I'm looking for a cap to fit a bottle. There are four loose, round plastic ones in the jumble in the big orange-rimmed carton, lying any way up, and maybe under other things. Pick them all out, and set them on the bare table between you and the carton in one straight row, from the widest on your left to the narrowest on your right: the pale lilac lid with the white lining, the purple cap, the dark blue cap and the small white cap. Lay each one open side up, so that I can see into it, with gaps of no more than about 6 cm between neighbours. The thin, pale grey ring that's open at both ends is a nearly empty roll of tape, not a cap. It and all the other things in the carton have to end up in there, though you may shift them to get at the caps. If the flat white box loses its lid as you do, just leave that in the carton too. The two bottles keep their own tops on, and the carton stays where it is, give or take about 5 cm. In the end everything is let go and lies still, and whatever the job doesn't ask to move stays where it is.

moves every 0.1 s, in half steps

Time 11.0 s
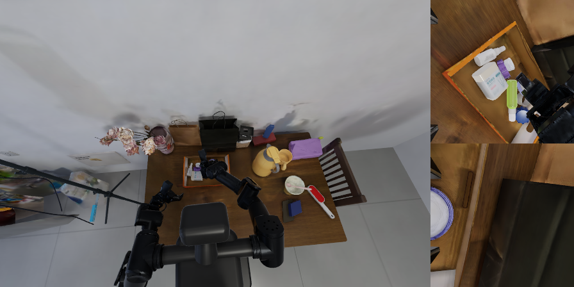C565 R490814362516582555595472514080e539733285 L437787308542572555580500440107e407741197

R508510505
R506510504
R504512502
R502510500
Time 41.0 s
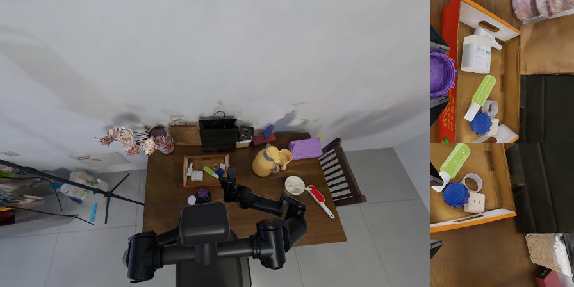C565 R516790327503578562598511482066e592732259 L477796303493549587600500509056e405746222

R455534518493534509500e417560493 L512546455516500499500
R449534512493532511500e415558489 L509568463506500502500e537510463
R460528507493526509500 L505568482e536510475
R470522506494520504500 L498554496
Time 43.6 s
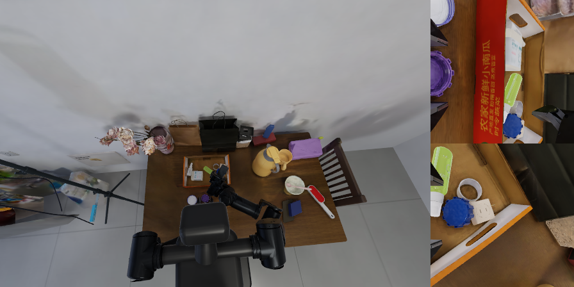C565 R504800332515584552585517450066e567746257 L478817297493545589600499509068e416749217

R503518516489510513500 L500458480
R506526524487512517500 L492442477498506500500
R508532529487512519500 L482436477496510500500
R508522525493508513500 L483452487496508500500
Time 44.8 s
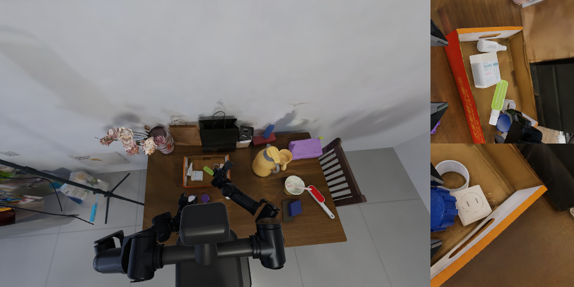C565 R506815341508590543578522441066e563746260 L457794298519558579597502476068e377725221

R498504506 L451468520494518504500
R498504504 L461474515496514504500
R498502504 L475482510498508502500
R496500502 L481486508498508502500
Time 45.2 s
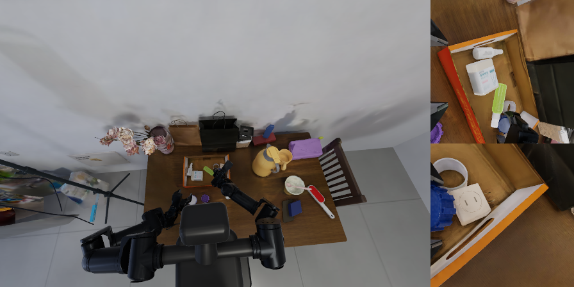C565 R506817341508590543578522441066e563746260 L449790301526562574594502465068e369714224

R496498502 L481488508496508502500
R496498502e505494512 L481488510498506502500
R498498502e507494513 L485488507498506502500
R502496506 L486490503
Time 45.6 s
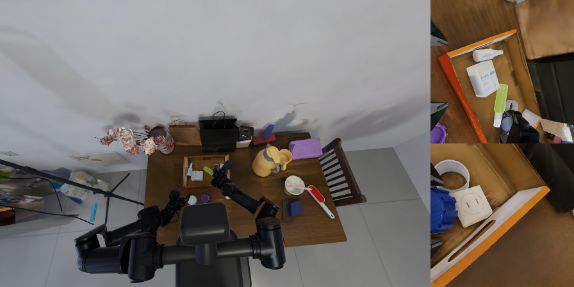C565 R506817341507590543578522442066e563745261 L446788302529564572592502461068e367710225

L486490505500504502500
L488492505498506500500
L488492505
L492492505
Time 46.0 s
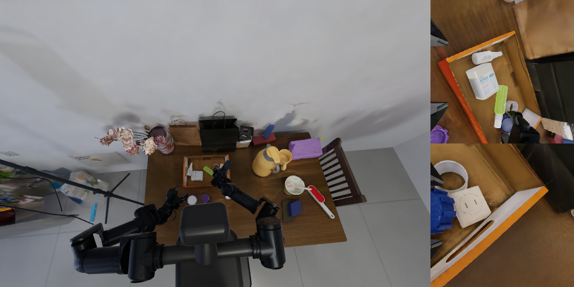C565 R506816341508590543578522441066e563745262 L444786303530564570591502459068e365706226

hold
hold
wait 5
R500500500500500500494
R500500500500500500494
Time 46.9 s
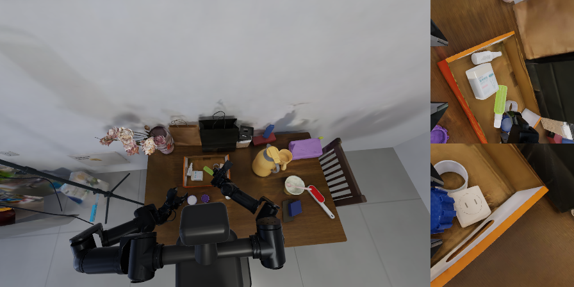C565 R506816341508590543578522441063e563745262 L444786303530564570591502459068e365706226

R500500500500500500487
R500500500500500500487
R500500500500500500487
R500500500500500500487
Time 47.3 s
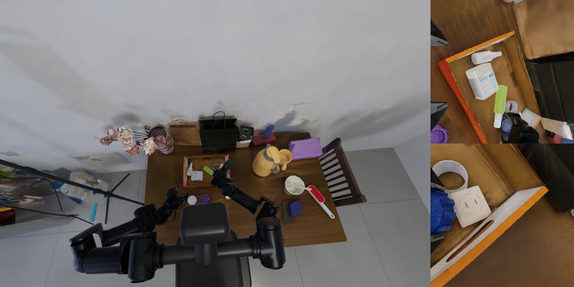C565 R506816341508590543578522441052e563745262 L444786303530564570591502459068e365706226

R500500498500500500494
R500500498500500500494
R500492498500500500494
R498482498500500500504
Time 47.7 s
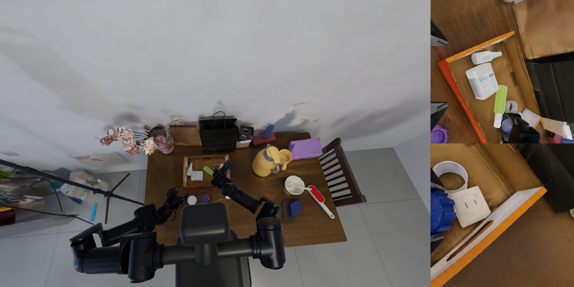C565 R506815341508590543578522441052e564745262 L444786303530564570591502459068e365706226

R498460496
R500444494
R498426494
R497418492
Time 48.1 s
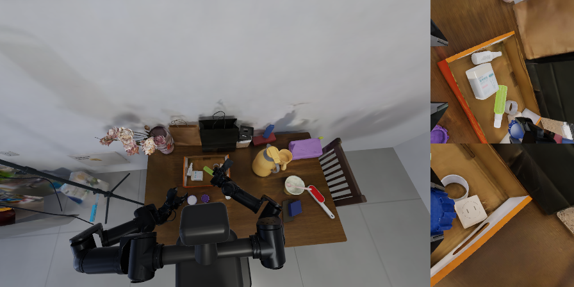C565 R506803340508590543578521441052e567744262 L444786303530564570591502459068e365706226

R496426494
R498440498
R498468500
R500488502
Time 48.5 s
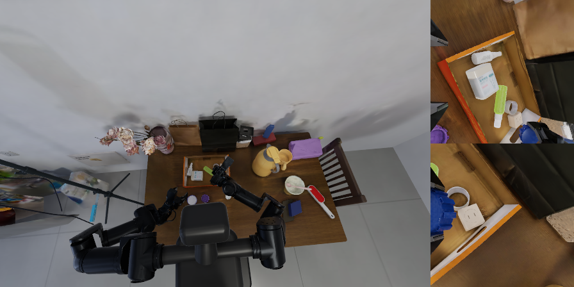C565 R505794339508590543578522441052e569743263 L444786303530564570591502459068e365706226

hold
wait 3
R500498498506492500500 L510500505496502494500
R500494494512486499500 L521500508491504487500
R503494488518478499500 L534496519486506479500
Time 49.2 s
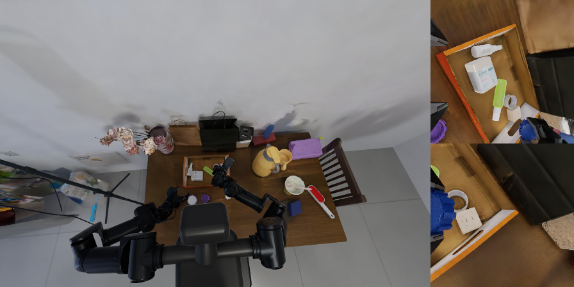C565 R505793339505588548581525446052e571743262 L446786303535565567590496457068e365706226

R501496486522470498500 L540496523482506475500
R505496484524468496500 L540492529484506473500
R505496484524470496500 L540492529484506473500
R505496484524470498500 L540494529482504473500
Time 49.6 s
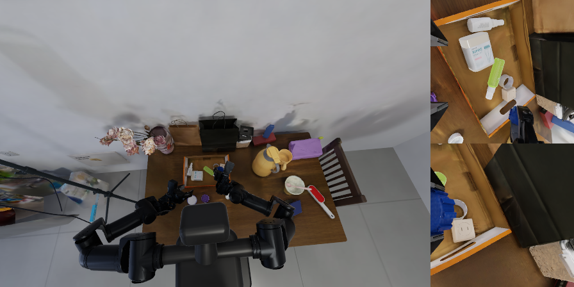C565 R505790338492576565591532473052e582739258 L456785307553566554584469455068e367711230

R505496484524470498500 L542492529484504473500
R507496481524470496500 L542494529484506473500
R505496482522470496500 L540496527482506473500
R505496482522470496500 L541494531482506473500
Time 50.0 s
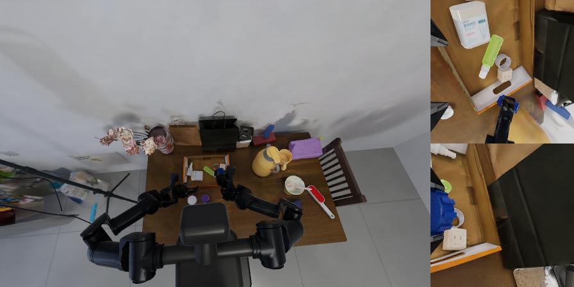C565 R505788335478564574594533499052e591734255 L465784311568560542573447457068e371717236

R505496484524470496500 L542494529482506473500
R505498484524470496500 L542494529484506473500
R507496483524470498500 L542496529482506473500
R507496483524470498500e528482480 L542496527482504473500
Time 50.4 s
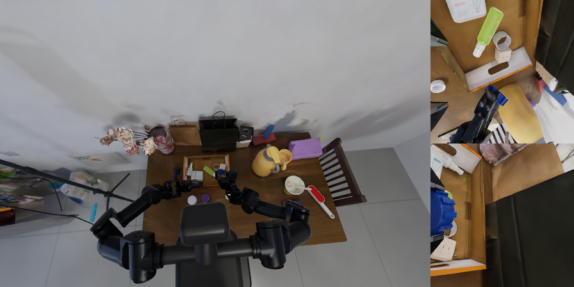C565 R505785333461549578591530527052e598730253 L474783316581550531559428462068e377723243

R509500485522472496500e522484480 L542496527482504473500e543538533
R509500485522474496500 L544498523480506474500
R509496487524472498500 L542494529482506473500
R507498485524470498500 L542494529482506473500
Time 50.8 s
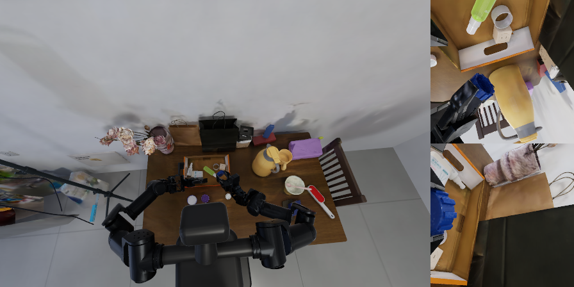C565 R505783330445536575583522551052e602727250 L483781320591537520541414471068e386729250

R507498485524472496500 L544498525480506474500
R507498485524472496500 L544500525480506474500
R505498488522472496500 L542500523482506475500
R507502493514484497500 L527500516489502485500
